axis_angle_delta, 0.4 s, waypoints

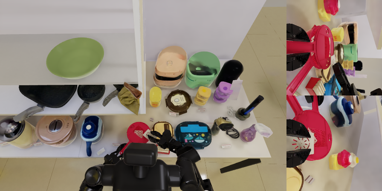R 310 -54 135, 53 73 -44, 77 -63 -10, 27. L 232 118 96, 76 -61 -21, -62 -78 0, 26. Camera -126 -30 1321, 55 2 -83, 2 -100 -2

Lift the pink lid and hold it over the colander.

right position: -4.1 -8.0 -1.3; rotation: -0.76 -0.38 -0.52 2.6; gripper: 0.0
left position: 0.0 0.0 0.0; rotation: 0.30 -0.88 0.37 0.1; gripper: 0.0
